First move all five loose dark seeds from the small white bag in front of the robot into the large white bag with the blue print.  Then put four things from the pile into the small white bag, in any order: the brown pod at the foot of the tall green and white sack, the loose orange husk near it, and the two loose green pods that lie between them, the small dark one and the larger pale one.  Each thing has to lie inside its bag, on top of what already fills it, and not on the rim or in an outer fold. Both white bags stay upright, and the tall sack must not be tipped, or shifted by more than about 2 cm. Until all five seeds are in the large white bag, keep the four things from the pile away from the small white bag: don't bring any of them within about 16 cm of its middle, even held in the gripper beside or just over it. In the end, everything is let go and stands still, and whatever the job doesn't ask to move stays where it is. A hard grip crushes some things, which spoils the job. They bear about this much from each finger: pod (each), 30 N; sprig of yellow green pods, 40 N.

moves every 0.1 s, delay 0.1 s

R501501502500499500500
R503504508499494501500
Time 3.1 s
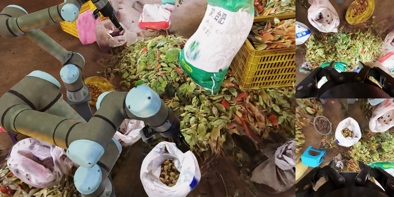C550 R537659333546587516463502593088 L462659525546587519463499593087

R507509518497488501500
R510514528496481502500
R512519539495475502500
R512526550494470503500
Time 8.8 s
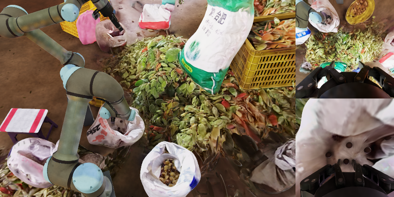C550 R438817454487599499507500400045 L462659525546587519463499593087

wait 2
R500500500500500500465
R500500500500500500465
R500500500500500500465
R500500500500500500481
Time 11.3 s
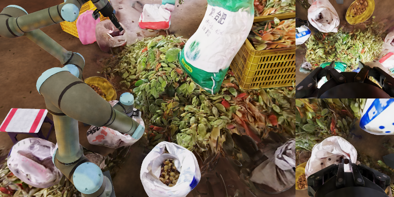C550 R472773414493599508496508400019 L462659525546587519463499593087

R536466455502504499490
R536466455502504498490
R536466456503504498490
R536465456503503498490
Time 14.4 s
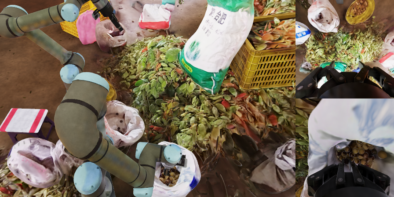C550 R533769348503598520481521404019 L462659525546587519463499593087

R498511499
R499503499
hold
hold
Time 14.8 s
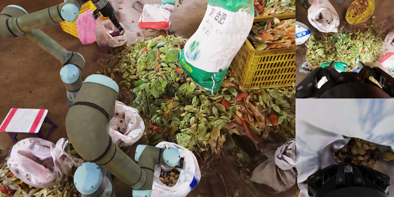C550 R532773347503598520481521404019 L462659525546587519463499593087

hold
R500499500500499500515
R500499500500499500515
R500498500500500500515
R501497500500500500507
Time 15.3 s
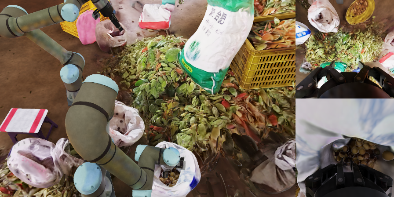C550 R532773347502598520482520404030 L462659525546587519463499593087

R500478496
R499459492
R494446497500500499511
R490448507500500499511
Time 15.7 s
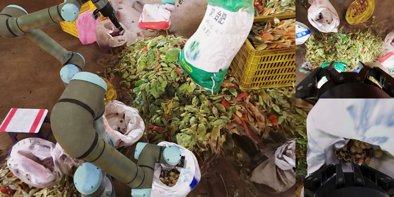C550 R531764346502598520482521404034 L462659525546587519463499593087

R483453520500500499511
R481456526
R478458530
R479458530
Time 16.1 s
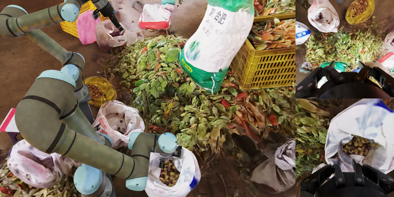C550 R525747352503598520482520404044 L462659525546587519463499593087

R478458530
R478458530
R486473519
R494488509
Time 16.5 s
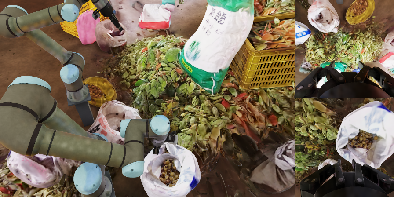C550 R518732363503598520482521404044 L462659525546587519463499593087

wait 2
R500502503
R501506511499497501500
R501513523498493501500
R500520537497489502500
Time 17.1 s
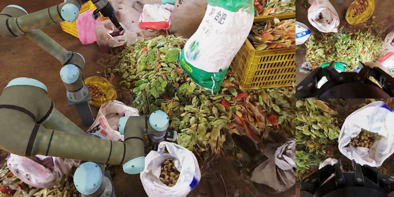C550 R517732366502598520484520403044 L462659525546587519463499593087

R497528550497487501500
R491536563496485501500
R482545572495483500500
R470554579495481500500
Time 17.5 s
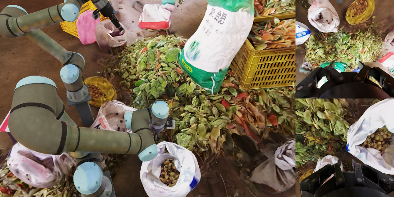C550 R515745388498599515503515401044 L462659525546587519463499593087

R457562582495480500500
R443568582495479499500
R430571576494480498500
R420573566495480497500
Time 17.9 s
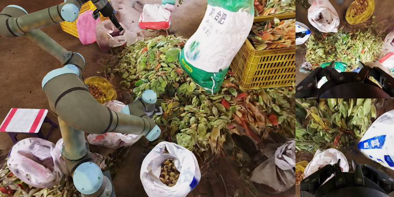C550 R499765414496600508525509404044 L462659525546587519463499593087

R414573554495482497500
R414570540496483497500
R419563528497485498500
R431553517498487498500
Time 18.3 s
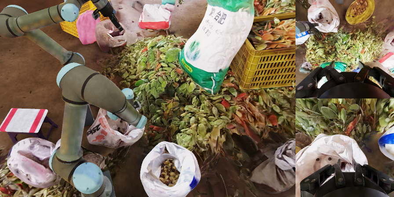C550 R469791433499600502546502411044 L462659525546587519463499593087

R446540509499491498500
R467525503499494498500
R485511501
R497503501
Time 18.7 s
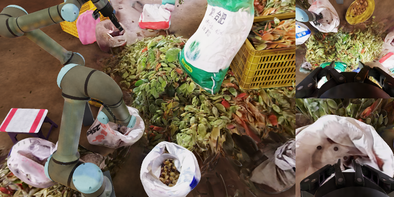C550 R451804436501600500556500417044 L462659525546587519463499593087

hold
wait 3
R500513500
R500537500
R500547500
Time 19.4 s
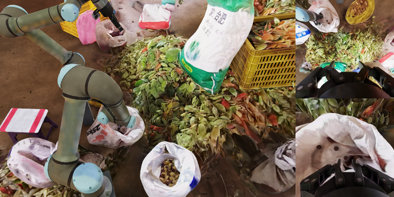C550 R451807437501600500556499417044 L462659525546587519463499593087

R500531500
R500509500
hold
hold
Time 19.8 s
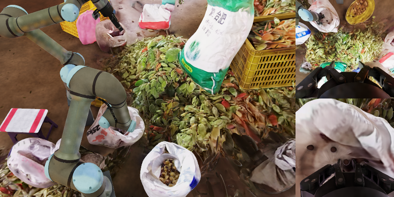C550 R451817436501600500556499417044 L462659525546587519463499593087

hold
R500500500500500500465
R500499500500500500465
R500499500500500500466
R500499500500500500481
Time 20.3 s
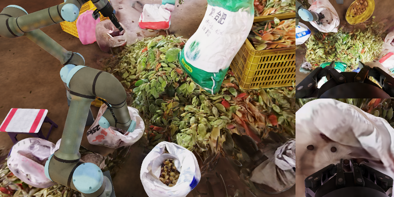C550 R451817437501600500556499417024 L462659525546587519463499593087

R500500500500500500490
R500501500500500500490
R500500500500500500490
hold
R500487500
R500474500
R500452500
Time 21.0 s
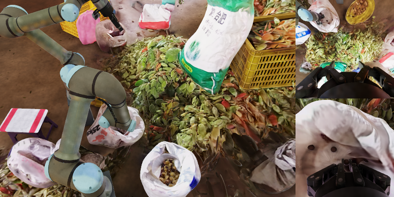C550 R451815436501600500556499417020 L462659525546587519463499593087

R501441500
R507436493
R513439486
R524450474502507500490
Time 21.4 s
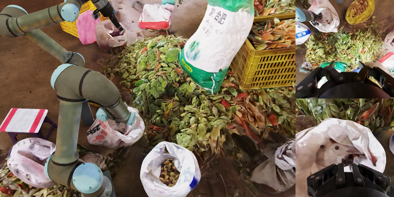C550 R453792434501600500556499417020 L462659525546587519463499593087

R530457467504512500490
R535465460504515500490
R537464460504513500490
R538465459503512500490
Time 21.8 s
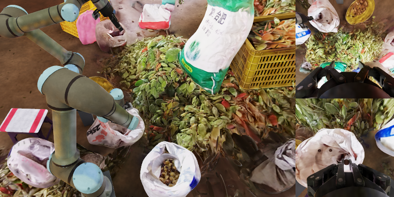C550 R463779423501600503545503411020 L462659525546587519463499593087

R538465459504512499490
R537465458504512499490
R537466458504512499490
R537466458503512500490
